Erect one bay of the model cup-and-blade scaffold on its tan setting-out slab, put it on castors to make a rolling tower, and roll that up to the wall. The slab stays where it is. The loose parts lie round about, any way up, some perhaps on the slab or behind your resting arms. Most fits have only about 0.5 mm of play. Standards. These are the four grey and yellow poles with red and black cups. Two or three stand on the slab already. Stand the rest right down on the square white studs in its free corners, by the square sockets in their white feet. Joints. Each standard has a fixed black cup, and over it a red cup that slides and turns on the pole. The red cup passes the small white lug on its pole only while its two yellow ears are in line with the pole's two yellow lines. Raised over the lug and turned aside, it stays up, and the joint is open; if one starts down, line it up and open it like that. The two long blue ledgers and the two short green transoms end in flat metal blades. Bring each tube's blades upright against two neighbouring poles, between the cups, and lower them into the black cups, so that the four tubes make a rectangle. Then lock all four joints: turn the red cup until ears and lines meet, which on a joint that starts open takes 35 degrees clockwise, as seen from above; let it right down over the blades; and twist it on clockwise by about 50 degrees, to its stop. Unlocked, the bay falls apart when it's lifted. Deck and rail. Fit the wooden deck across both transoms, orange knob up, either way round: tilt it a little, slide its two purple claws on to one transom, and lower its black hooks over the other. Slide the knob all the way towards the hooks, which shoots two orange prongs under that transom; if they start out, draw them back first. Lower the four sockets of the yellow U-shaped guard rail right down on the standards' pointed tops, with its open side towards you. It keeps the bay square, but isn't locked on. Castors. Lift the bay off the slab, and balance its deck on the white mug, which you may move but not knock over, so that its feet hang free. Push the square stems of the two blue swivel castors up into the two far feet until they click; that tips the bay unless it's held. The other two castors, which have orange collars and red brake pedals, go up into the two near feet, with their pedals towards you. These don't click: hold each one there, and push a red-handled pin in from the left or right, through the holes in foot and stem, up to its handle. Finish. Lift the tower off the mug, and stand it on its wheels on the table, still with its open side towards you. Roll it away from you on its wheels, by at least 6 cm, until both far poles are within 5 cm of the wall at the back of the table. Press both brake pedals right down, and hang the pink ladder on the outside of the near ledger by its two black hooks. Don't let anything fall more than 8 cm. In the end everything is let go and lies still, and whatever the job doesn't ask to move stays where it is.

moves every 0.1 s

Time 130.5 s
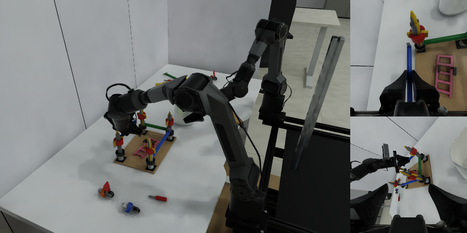C533 R507634454410532469511584553099 L454647447492582556589532467012

hold
hold
hold
hold
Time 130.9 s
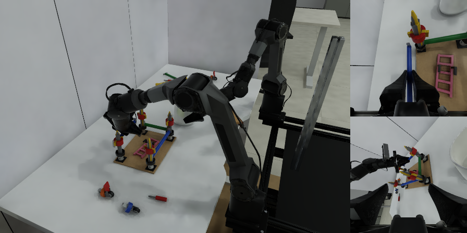C533 R507634454410532469511584553099 L454647447491582556589532467012

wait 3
L504501498498500495490
L507502497496500491490
L508503497496500490490
L510506496497500492490
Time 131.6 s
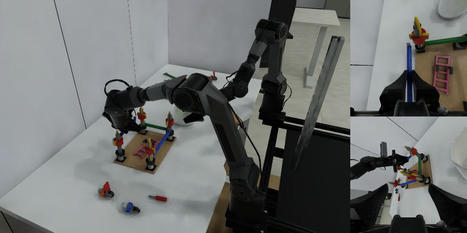C533 R507634454410532469511584553099 L455645447495584554590527467012

L511508496498501495490
L512508496499501497490
L512507496499501497490
L509505497
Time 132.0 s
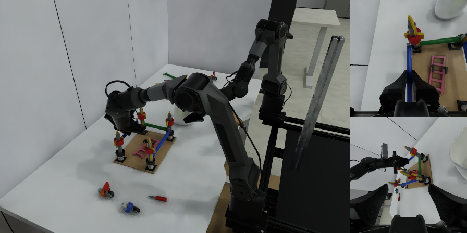C533 R507634454410532469511584553099 L457646446497585553591524466012

L506503498
L504503498
L504504499
L504504499
L504504499
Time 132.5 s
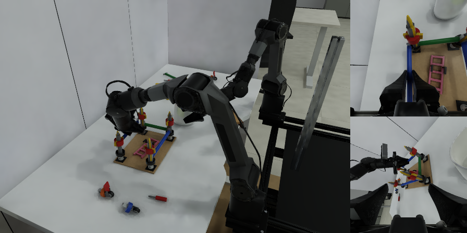C533 R507634454410532469511584553099 L457647446497585553591524466012

L503503499
L502501500
hold
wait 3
L502500499
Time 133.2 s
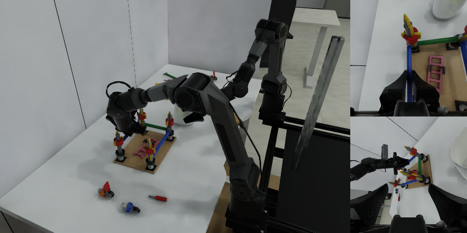C533 R507634454410532469511584553099 L458647445499585553591523466012

L505500498500500499490
L507500497499500498490
L507499497
L505500497
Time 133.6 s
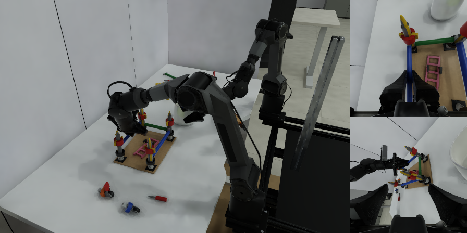C533 R507634454410532469511584553099 L460647445499585553591522466012

L504500498
L502504499
L502507499
L501506499
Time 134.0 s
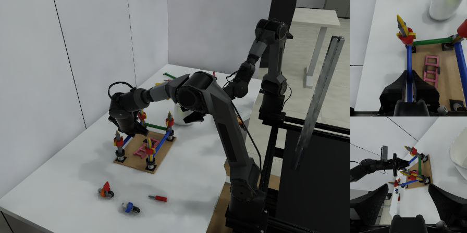C533 R507634454410532469511584553099 L461648444500585552591521465012

L500508500
L500509500
L500509500
L499508500
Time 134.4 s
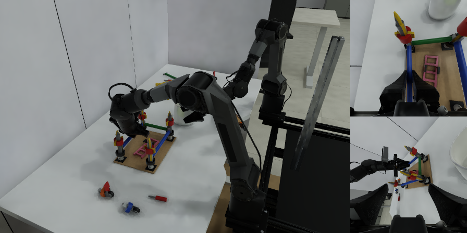C533 R507634454410532469511584553099 L461648444500585553591521465012

L499507500
L500506500
L499506500
L499506500
L500505500
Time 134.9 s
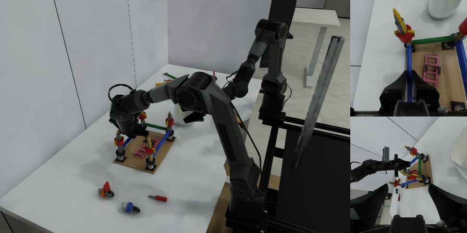C533 R507634454410532469511584553099 L461649444500585552591521465012

L500503500
hold
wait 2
R509488503 L500501500500500500521
R518477507 L500501500500500500521
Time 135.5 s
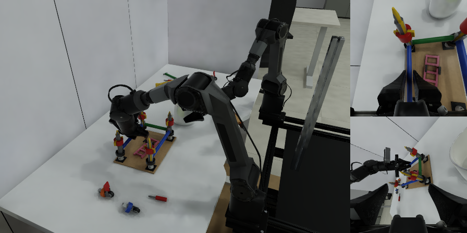C533 R508632455410531469511584553099 L461650444501585552591521465023

R526468510 L500501500500500500515
R522477507
R502487510504498497491
R483494514507497494491
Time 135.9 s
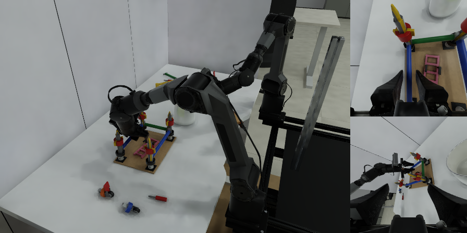C533 R512624458410531470511584553095 L461650444501585552591520465031

R472493518508497494482
R469491522509497495482 L500492496
R470495524510497495482 L500485492
R470500526510497494482 L499478488
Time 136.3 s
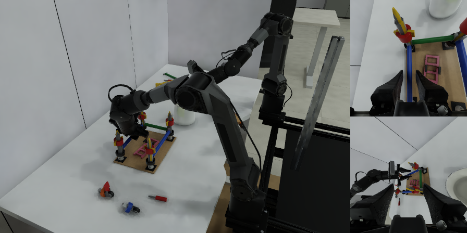C533 R501621465412538471515580559070 L461650444500585552591521465031

R479504518508498495482 L499480489
R482505521508498495482 L499476489
R482504526509499495482 L499471489
R479503533510500494484 L499466488
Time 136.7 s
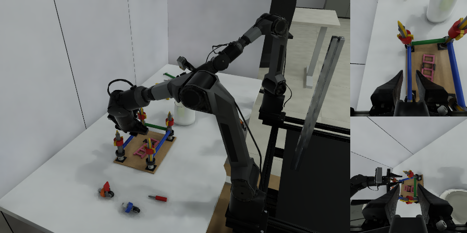C533 R493622474414545474519574565041 L462644442501585553591521465031

R484503525507500495491 L498472490
R487504526507499495500 L498482493
R488504530507500494500 L499491495
R486504536509500493500 L499494495
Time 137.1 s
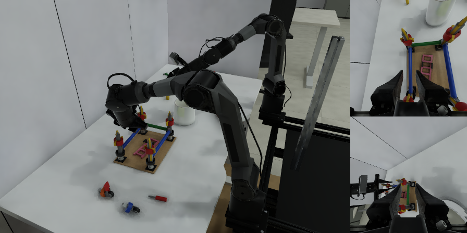C533 R487622484416550479523568570033 L461638440501585553591521465031

R490503528507500495500 L498494496
R493504529507500494500 L498495497
R493505532507501493500 L499496498
R492505539508502493500 L499498499
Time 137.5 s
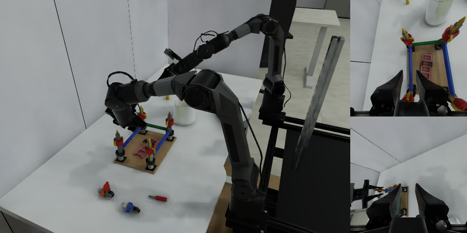C533 R483623497419557485528559575033 L461637439500585552591521465031

R495504530506502494500
R498504530506502494500
R498503534506502493500
R498503540506503493500
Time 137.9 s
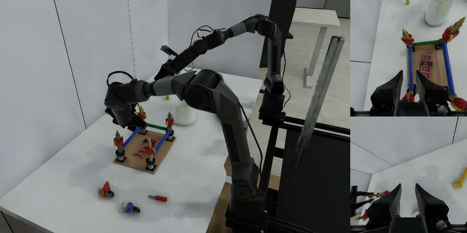C533 R481623507422562491533553578033 L461637439500585552591521465031

R499503531505502494500
R502503531506502494500
R503503534506502493500
R504503541507503492500
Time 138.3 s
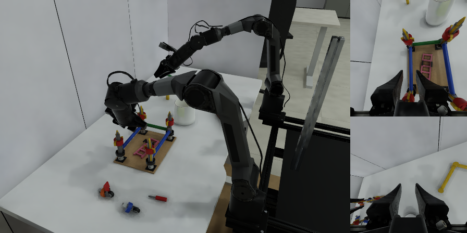C533 R480624520426567499540545579033 L461637439500585552591521465031

R504503531505502494500
R506503531505502493500
R507503534506503492500
R508503540507504492500
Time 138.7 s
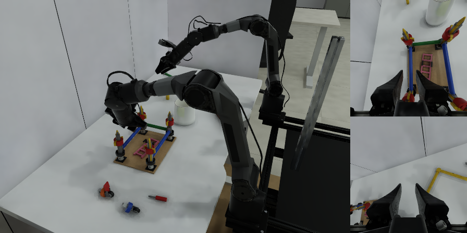C533 R481624532431572506546538580033 L461637439500585552591521465031

R507502531505503493500
R509502531504503493500
R511502533504504493500
R514502539505505492500
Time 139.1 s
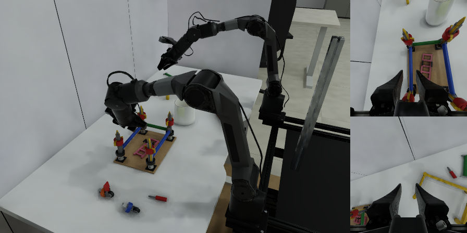C533 R484624544436576513552531580033 L461637439500585552591521465031

R511502530504503493500
R513501530504503493500
R515501532504504492500
R518501538505505491500
